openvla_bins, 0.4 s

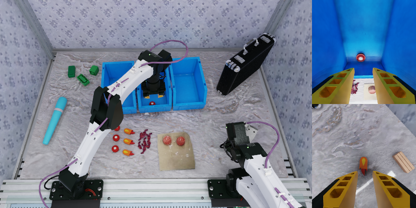R 343 172 933, 33 5 94, 82 47 -32, 32. L -10 -38 1021, 2 49 87, 100 -9 3, 38. Camera 934, 0 -52 -86

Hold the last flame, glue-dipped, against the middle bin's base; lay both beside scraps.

128 129 129 127 128 128 87 127 129 128 128 129 129 101
